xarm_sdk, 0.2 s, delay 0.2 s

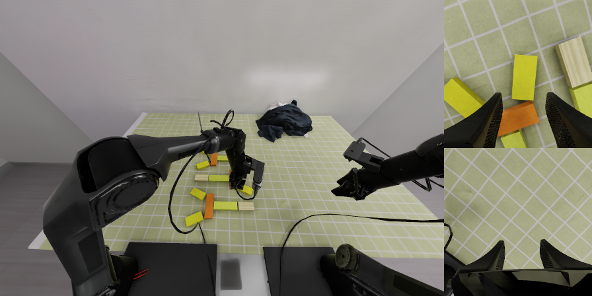R 200 -368 116, 18 16 -97, 64 -77 -1, 45. L 255 -58 54, -10 -23 -97, -93 38 1, 44. Camera 16 28 504, 68 -1 -73, -1 -100 1
right.set_servo_cartesian([199.7, -368.4, 116.5, -179.6, -13.7, 39.8])
right.set_gripper_position(385)
left.set_servo_cartesian([255.2, -58.0, 54.1, 179.5, -14.6, -112.0])
left.set_gripper_position(379)

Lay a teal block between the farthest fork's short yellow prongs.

right.set_servo_cartesian([199.7, -368.5, 116.5, -179.7, -13.7, 39.8])
right.set_gripper_position(391)
left.set_servo_cartesian([282.5, 15.0, 68.3, 176.5, -9.9, -91.1])
left.set_gripper_position(385)
